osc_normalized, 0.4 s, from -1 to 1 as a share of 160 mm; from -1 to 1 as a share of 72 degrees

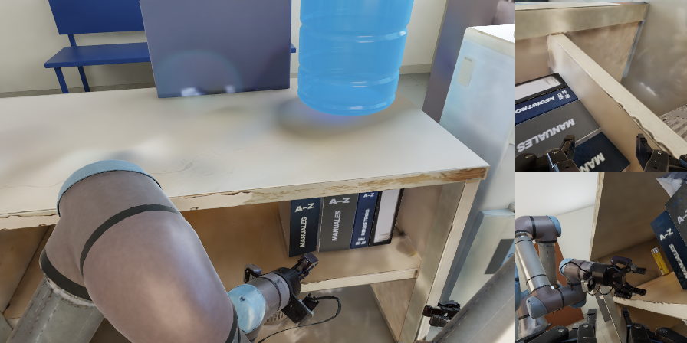R 341 -433 63, 19 96 20, 92 -10 -38, 28. L 498 -183 68, 65 -56 -51, -12 59 -80, 68. Camera -89 -10 774, 83 -9 -55, -12 -99 -3

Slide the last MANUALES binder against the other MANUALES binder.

done
